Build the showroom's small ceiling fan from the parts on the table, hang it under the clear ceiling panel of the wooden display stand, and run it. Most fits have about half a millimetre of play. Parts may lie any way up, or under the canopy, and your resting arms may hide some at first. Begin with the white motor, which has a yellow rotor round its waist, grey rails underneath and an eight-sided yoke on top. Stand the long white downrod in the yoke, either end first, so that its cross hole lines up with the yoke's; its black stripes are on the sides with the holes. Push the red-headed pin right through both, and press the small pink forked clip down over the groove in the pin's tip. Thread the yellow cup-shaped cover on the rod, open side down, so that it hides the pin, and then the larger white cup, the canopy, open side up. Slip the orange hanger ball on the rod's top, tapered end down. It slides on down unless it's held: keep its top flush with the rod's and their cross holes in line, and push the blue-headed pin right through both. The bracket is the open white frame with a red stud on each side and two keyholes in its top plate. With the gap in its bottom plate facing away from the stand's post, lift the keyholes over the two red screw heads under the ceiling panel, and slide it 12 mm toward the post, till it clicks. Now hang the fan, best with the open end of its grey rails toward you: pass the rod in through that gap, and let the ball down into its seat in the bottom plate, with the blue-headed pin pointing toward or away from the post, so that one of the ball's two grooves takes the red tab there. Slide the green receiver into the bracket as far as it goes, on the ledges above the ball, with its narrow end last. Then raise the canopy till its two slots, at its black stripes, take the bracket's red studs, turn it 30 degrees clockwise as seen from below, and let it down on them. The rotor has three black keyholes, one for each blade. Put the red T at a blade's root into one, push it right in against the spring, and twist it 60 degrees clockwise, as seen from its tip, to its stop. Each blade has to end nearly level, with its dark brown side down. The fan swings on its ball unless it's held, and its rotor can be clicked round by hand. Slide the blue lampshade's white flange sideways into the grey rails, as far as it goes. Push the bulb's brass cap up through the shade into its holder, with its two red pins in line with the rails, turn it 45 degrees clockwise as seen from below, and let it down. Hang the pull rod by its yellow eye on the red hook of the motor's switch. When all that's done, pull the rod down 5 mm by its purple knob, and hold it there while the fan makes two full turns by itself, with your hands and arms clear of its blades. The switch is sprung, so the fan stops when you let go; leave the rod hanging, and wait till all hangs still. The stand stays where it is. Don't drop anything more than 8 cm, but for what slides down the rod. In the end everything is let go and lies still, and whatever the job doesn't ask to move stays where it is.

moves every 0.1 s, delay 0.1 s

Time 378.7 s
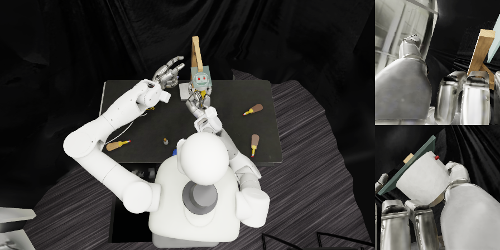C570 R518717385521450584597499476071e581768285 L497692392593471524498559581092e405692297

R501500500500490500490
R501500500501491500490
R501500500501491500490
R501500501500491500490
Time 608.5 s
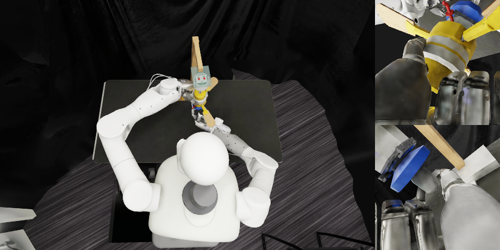C570 R519786386477470593597499524026e599756290 L516755386547587483533500594075e426702317

R500503499
R500503500
R500503500
R500503499
R501503499
R501503499
R500503499
R500503500
R500503500
R500503499
R500501499
R500499499
R500499500499500499521
R500500500500500500521
R500501500500500500516
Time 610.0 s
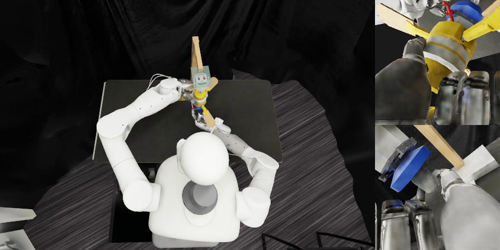C570 R519786386477472593597498524032e599756289 L516754386547587483533500594075e426702317

hold
R500498500
R500498500
hold
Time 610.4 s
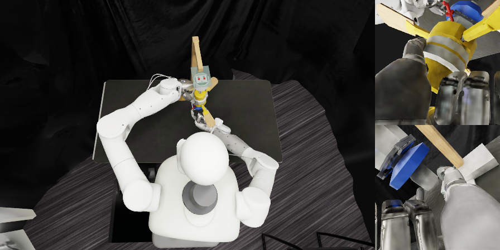C570 R519787385477472593597498524041e599756289 L516754386547587483533500594075e426702317

hold
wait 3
L500500500500500500523
L500500500500500500523
L500500500500500500517
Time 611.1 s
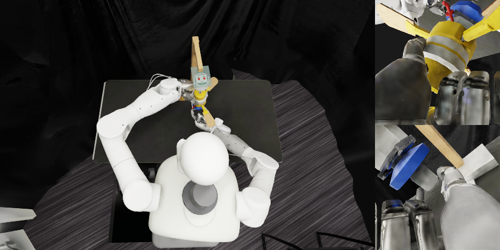C570 R519786385477472593597498524041e599756289 L516754386547587483533500594082e426702317

hold
hold
hold
hold
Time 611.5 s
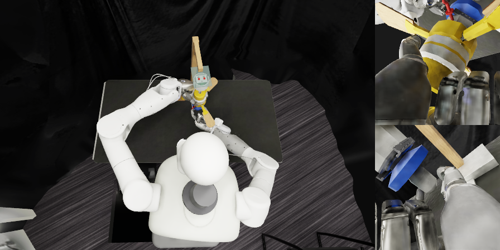C570 R519786385477472593597498524041e599756289 L516754386547587483533500594092e426702317

hold
hold
hold
hold
hold
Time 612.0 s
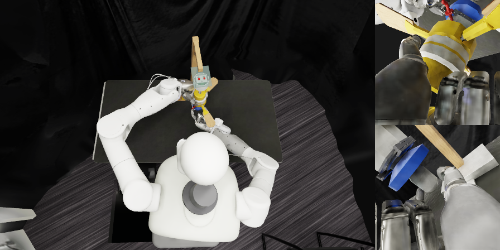C570 R519786385477472593597498524041e599756289 L516754386547587483533500594092e426702317

hold
hold
hold
hold
hold
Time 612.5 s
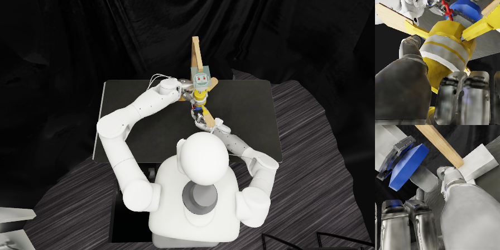C570 R519786385477472593597498524041e599756289 L516754386547587483533500594092e426702317

hold
hold
hold
hold
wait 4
